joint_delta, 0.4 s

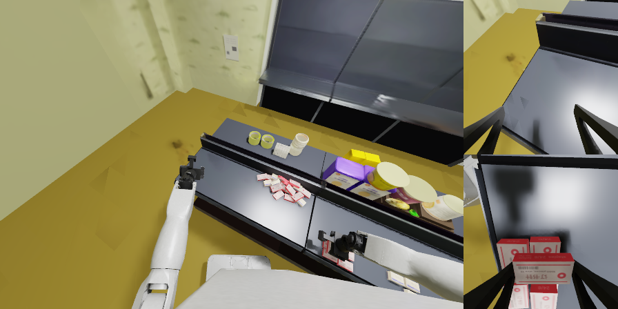R joints -4 -72 67 92 -18 -28 18, 224 -468 35, 1 1 -100, 91 -42 0, 68. L joints -4 8 0 -88 0 32 0, 605 295 177, 79 7 -61, -2 -99 -14, 89. Torso joints -76. Base. Camera 158 60 955, 58 1 -82, 2 -100 0

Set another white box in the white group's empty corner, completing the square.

R499502500498501500500516 B500500500
